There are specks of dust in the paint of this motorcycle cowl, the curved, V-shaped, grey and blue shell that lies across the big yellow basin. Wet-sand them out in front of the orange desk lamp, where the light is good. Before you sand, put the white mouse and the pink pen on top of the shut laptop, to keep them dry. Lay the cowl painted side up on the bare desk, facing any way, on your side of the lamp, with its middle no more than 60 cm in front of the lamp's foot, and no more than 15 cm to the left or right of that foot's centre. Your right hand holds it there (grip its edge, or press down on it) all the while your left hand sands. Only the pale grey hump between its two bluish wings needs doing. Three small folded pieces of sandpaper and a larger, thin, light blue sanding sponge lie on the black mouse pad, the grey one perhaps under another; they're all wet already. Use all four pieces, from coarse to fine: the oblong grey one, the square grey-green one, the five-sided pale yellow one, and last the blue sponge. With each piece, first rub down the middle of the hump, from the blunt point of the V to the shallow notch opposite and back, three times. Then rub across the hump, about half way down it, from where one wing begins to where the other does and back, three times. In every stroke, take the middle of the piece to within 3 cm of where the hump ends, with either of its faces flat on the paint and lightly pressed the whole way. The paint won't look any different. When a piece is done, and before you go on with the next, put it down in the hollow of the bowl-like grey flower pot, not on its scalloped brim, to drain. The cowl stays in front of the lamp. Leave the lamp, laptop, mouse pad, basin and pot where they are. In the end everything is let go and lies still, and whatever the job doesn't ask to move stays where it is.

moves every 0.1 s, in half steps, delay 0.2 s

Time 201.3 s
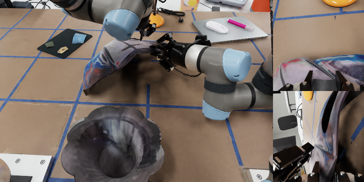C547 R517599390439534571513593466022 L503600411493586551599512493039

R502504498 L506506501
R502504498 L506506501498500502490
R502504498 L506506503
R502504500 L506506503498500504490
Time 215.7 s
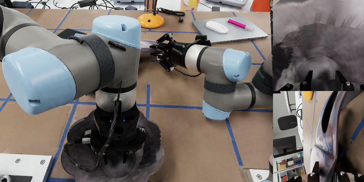C547 R517599390439534571513593466022 L489613291492596474401489489039

R502504500 L500498500500500500511
R502504498
R502504498
R502504498
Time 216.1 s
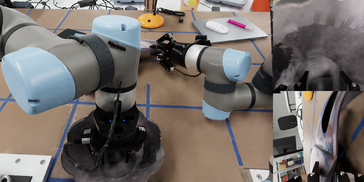C547 R517599390439534571513593466022 L489613291491596474401488489052

R502504500
R502504500
R502504500
R502504500
R502504498
R502504498
R502504498
R502504500
R502504500 L500492502
R502504500 L500482502498500500500
R502504500 L502450506492500503500
R502504498 L503420508488500505500
R502504498 L505376514480500506500
R502504498 L505342518477500508500
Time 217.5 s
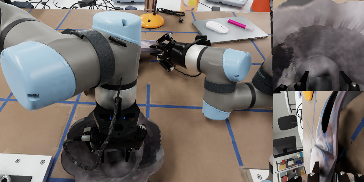C547 R517599390439534571513593466022 L489611291491596473401488490051

R502504500 L495340535478494506500
R502504500 L484350550480488506500
R502504500 L461388588490472501500
R502504500 L440424619498458498500
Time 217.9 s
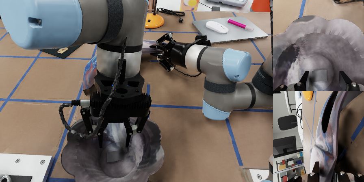C547 R517599390439534571513593466022 L490595294488593466402484490051

R502504498 L421456653506444496500
R502504498 L406478674510436495500
R502504498 L397492689514430495500
R502504500 L392498698516428495500
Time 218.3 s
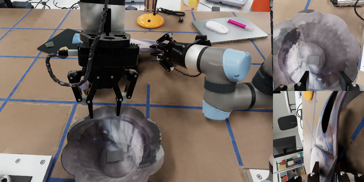C547 R517599390439534571513593466022 L484584307494592462404484476051

R502504500 L388502700516426495500
R502504500 L387504702516426495500
R502504500 L387504702516426495500
R502504498 L385504702516426495500
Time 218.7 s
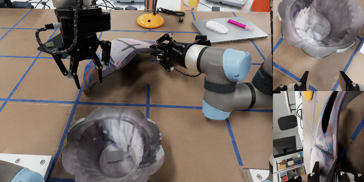C547 R517599390439534571513593466022 L472583330507594468415488448051

R502504498 L382506701515424491500
R502504498 L378510699513424487500
R502504500 L372516693510422477500
R502504500 L365520688508420471500
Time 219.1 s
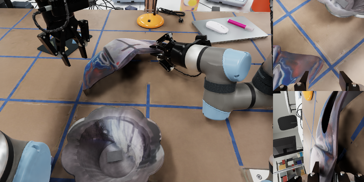C547 R517599390439534571513593466022 L459584354518596478435494424051

R502504500 L357528681505420461500
R502504500 L350532675504418453500
R502504498 L346538669501418446500
R502504498 L341540664501418442500
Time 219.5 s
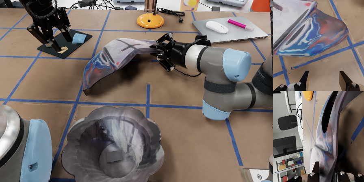C547 R517599390439534571513593466022 L443586377534594490463503407051

R502504498 L337542662501418438500
R502504500 L335544660501418438500
R502504500 L337544658503418436500
R502504500 L336542656503418438500
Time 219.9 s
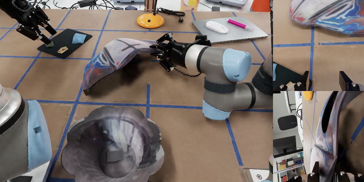C547 R517599390439534571513593466022 L425591397556583505498508400051

R502504500 L357548636501428444500
R502504498 L374552619502438452500
R502504498 L409562584501456466500
R502504498 L438570555500472476500
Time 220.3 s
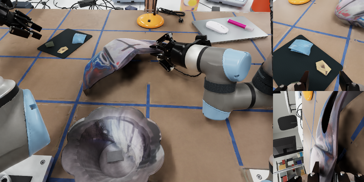C547 R517599390439534571513593466022 L407597416569567527532505406051

R502504500 L464556531501484486500
R502504500 L481540516499492492500
R502504500 L491524507
R502504500 L494512504
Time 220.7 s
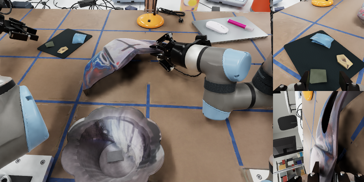C547 R517599390439534571513593466022 L398604424572558538546500411051

R502504498 L496506502
R502504498 L496504500
R502504498
R502504500
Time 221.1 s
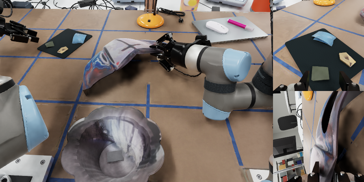C547 R517599390439534571513593466022 L397606425572557538547500412051

R502504500
R502504500
R502504500
R502504498
R502504498 L513510509
R502504498 L526520518500498500500
R502504500 L538530527
R502504500 L549538532
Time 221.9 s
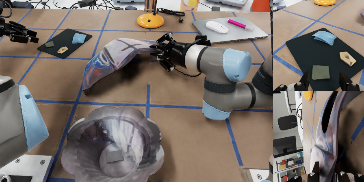C547 R517599390439534571513593466022 L397607425572557539547500412051

R502504500 L547542528
R502504500 L542544525
R502504498 L532538517
R502504498 L523534512
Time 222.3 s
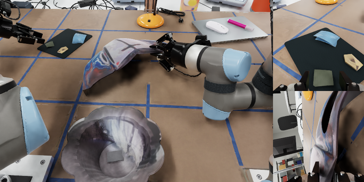C547 R517599390439534571513593466022 L401610428572557539548500412051

R502504498 L517526507
R502504500 L512522503
R502504500 L510516501
R502504500 L508510501
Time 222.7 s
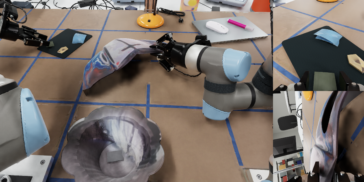C547 R517599390439534571513593466022 L404615430572557539548500412051

R502504500 L506506499
R502504498 L506504499
R502504498 L504502500
R502504498 L504502500
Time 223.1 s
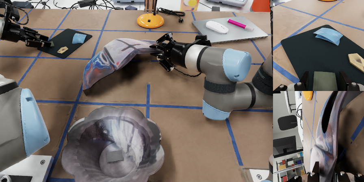C547 R517599390439534571513593466022 L405616431572557539548500412051

R502504500 L504502500
R502504500
R502504500
R502504500
R502504498 L500502500
R502504498
R502504498 L498504500
R502504500
R502504500
R502504500 L498502500
R502504500 L498502500
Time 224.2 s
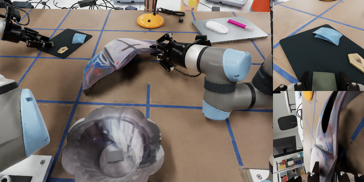C547 R517599390439534571513593466022 L405617430572557539548499412051

R502504498 L498502500
R502504498 L500504500
R502504498
R502504500
R502504500 L500504500
R502504500
R502504500 L500504498
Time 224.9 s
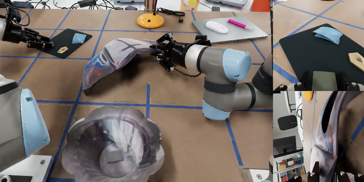C547 R517599390439534571513593466022 L405617431572557539548500412051

R502504498 L500504498
R502504498 L500504498
R502504498 L500504498
R502504500 L500506498
R502504500 L500500500
R502504500
R502504500 L500498500
R502504498
R502504498 L500496498
R502504498 L500494498
R502504500 L500494498
R502504500 L500494498
R502504500 L500496498
R502504500 L500496500
R502504498
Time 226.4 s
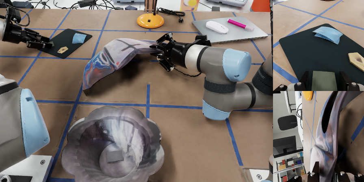C547 R517599390439534571513593466022 L405617430572557539548499412051

R502504498
R502504498
R502504500
R502504500
R502504500
R502504500
R502504498
R502504498
R502504498
R502504500
R502504500
R502504500
R502504500
R502504498
R502504498 L500500498500500500460
R502504498 L500500498500500500460
R502504500 L500500498500500500460
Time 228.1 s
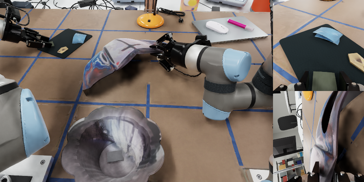C547 R517599390439534571513593466022 L405617430572557539548500412051

R502504500
R502504500 L500500500500500500462
R502504500 L500500500500500500463
R502504498 L500500500500500500463
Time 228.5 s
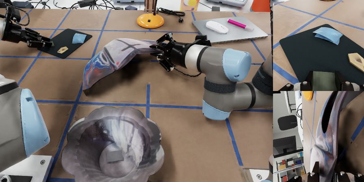C547 R517599390439534571513593466022 L405617430572557539548500412038

R502504498 L500500500500500500463
R502504498
R502504500
R502504500
R502504500
R502504500
R502504498
R502504498
R502504498
R502504500
R502504500
R502504500
R502504500
R502504498 L504476500
R502504498 L508452499498498498490
R502504498 L538442497490492497490
R502504500 L570438494481486494490
R502504500 L618446490469476489490
